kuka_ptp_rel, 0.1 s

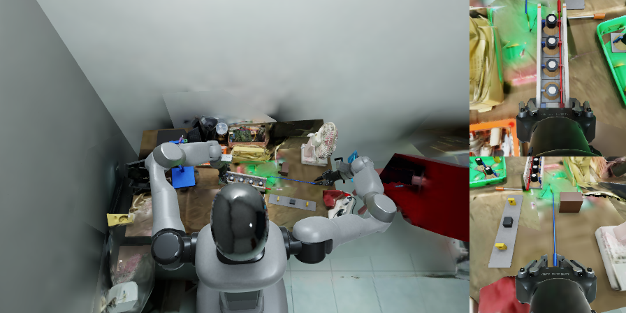R joints -27 29 -34 50 25 19 -66, 435 -455 41, 14 56 -82, 97 -25 0, 20. L joints 161 77 -71 -63 -55 9 39, 503 32 26, -7 -25 -97, -96 27 0, 65. Camera -193 9 1502, 49 -1 -87, -6 -100 -2

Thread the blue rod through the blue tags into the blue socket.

R: PTP_REL {A1 0.08, A2 0.13, A3 0.02, A4 -0.61, A5 0.00, A6 0.43, A7 -0.22}
R: GRIP(20.7)
L: GRIP(23.9)
